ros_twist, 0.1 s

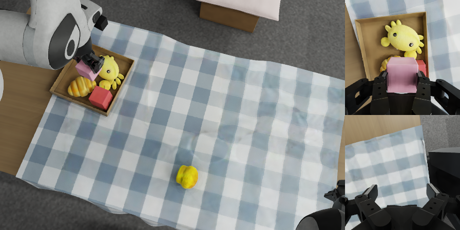R 349 -338 244, 0 0 -100, -97 24 0, 85. L 618 297 153, 2 4 -100, -27 -96 -4, 40. Camera 267 -35 903, 33 8 -94, 24 -97 0

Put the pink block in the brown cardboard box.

right_twist: {linear: {x: 0.000, y: 0.000, z: 0.000}, angular: {x: 0.00, y: 0.00, z: 0.00}}
right_gripper: {position: 0.085}
left_twist: {linear: {x: 0.154, y: 0.163, z: -0.036}, angular: {x: 0.02, y: 0.02, z: 0.23}}
left_gripper: {position: 0.000}
